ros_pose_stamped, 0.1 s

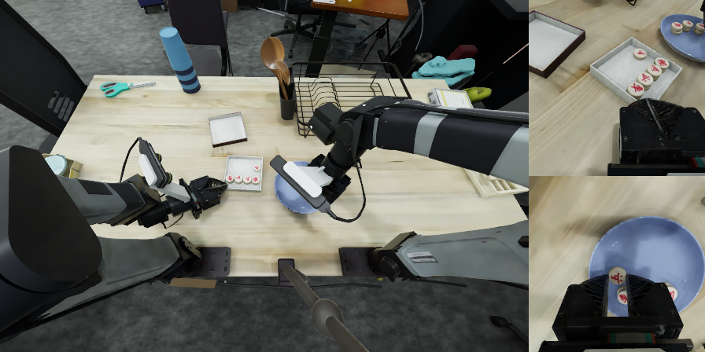R 175 -82 43, -22 16 -96, 74 67 -6, 24. L 206 180 31, 52 -77 -37, -79 -60 13, 0. Camera 21 65 525, 40 -1 -92, 0 -100 2
right_pose: {position: {x: 0.1755, y: -0.0821, z: 0.0433}, orientation: {x: -0.405, y: -0.903, z: -0.029, w: 0.137}}
right_gripper: {position: 0.0236}
left_pose: {position: {x: 0.2063, y: 0.1802, z: 0.0310}, orientation: {x: 0.756, y: -0.335, z: 0.476, w: 0.299}}
left_gripper: {position: 0.0000}

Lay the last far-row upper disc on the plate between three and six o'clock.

right_pose: {position: {x: 0.1790, y: -0.0892, z: 0.0463}, orientation: {x: -0.378, y: -0.917, z: -0.038, w: 0.122}}
right_gripper: {position: 0.0161}
left_pose: {position: {x: 0.2036, y: 0.1811, z: 0.0263}, orientation: {x: 0.763, y: -0.336, z: 0.467, w: 0.295}}
